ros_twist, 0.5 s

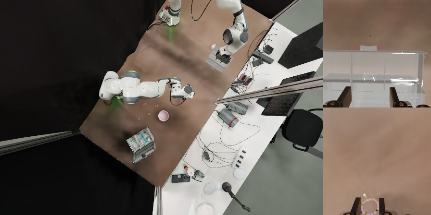R 580 -190 61, 1 0 -100, 89 -45 1, 26. L 685 312 179, 0 0 -100, -100 0 0, 54. Camera 500 -452 1294, -2 3 -100, 82 57 0

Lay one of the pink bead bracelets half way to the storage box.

right_twist: {linear: {x: -0.029, y: 0.035, z: -0.002}, angular: {x: 0.00, y: 0.00, z: -0.16}}
right_gripper: {position: 0.000}
left_twist: {linear: {x: 0.000, y: 0.000, z: 0.000}, angular: {x: 0.00, y: 0.00, z: 0.00}}
left_gripper: {position: 0.054}
